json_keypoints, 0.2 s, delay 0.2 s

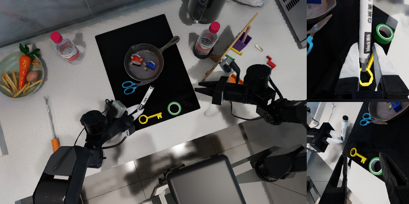R 323 -178 180, 54 73 -41, 37 -65 -67, 35. L 347 33 93, 25 -89 -39, -87 -38 31, 13. Camera 230 24 906, 15 -6 -99, -38 -93 0
{"right": {"points": [257.6, -266.2, 229.6, 312.5, -160.6, 198.4, 332.5, -196.0, 161.8]}, "left": {"points": [317.0, 139.6, 138.8, 332.6, 26.8, 97.7, 361.3, 39.3, 87.4]}}

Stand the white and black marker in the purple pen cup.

{"right": {"points": [264.3, -216.6, 215.1, 315.6, -106.9, 192.3, 334.8, -138.8, 150.6]}, "left": {"points": [326.5, 118.5, 140.1, 344.6, 5.3, 103.0, 362.5, 11.9, 97.1]}}
